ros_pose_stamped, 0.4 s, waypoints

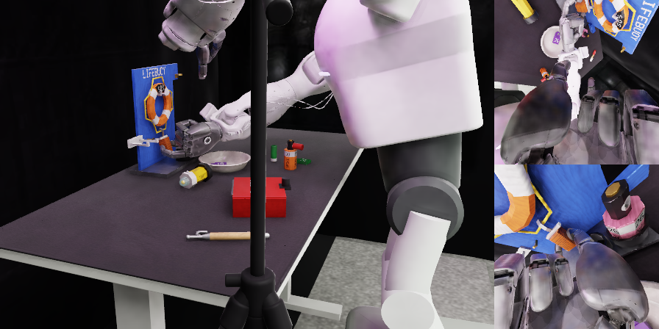R 609 19 64, 100 -1 -8, -1 -100 0, 22, tips -49 -80 194, -46 -112 195, -28 -78 95, -8 -81 90, 11 -88 80. L 454 93 298, 46 -43 -78, 13 -84 53, 54, tips -55 68 192, -54 133 193, -28 84 91, -7 86 85, 10 93 75. Camera -27 1183 391, 30 -91 -28, -95 -31 0
right_pose: {position: {x: 0.6089, y: 0.0194, z: 0.0638}, orientation: {x: 0.735, y: -0.005, z: 0.678, w: 0.002}}
right_gripper: {position: 0.0217}
right_thumb: {thumb_x: -0.0488, thumb_y: -0.0799, thumb_z: 0.1941}
right_index: {index_x: -0.0465, index_y: -0.1117, index_z: 0.1947}
right_middle: {middle_x: -0.0282, middle_y: -0.0782, middle_z: 0.0953}
right_ring: {ring_x: -0.0079, ring_y: -0.0807, ring_z: 0.0899}
right_little: {little_x: 0.0110, little_y: -0.0884, little_z: 0.0803}
left_pose: {position: {x: 0.4540, y: 0.0934, z: 0.2982}, orientation: {x: 0.935, y: 0.126, z: 0.210, w: 0.258}}
left_gripper: {position: 0.0541}
left_thumb: {thumb_x: -0.0550, thumb_y: 0.0679, thumb_z: 0.1925}
left_index: {index_x: -0.0540, index_y: 0.1332, index_z: 0.1935}
left_middle: {middle_x: -0.0284, middle_y: 0.0838, middle_z: 0.0910}
left_ring: {ring_x: -0.0072, ring_y: 0.0860, ring_z: 0.0853}
left_little: {little_x: 0.0104, little_y: 0.0931, little_z: 0.0747}

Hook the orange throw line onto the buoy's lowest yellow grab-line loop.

right_pose: {position: {x: 0.6083, y: 0.0185, z: 0.0640}, orientation: {x: 0.736, y: -0.005, z: 0.677, w: 0.001}}
right_gripper: {position: 0.0415}
right_index: {index_x: -0.0464, index_y: -0.1115, index_z: 0.1946}
left_pose: {position: {x: 0.4527, y: 0.0909, z: 0.2962}, orientation: {x: 0.934, y: 0.146, z: 0.191, w: 0.264}}
left_gripper: {position: 0.0368}
left_thumb: {thumb_x: -0.0526, thumb_y: 0.0730, thumb_z: 0.1918}
left_index: {index_x: -0.0521, index_y: 0.1286, index_z: 0.1930}
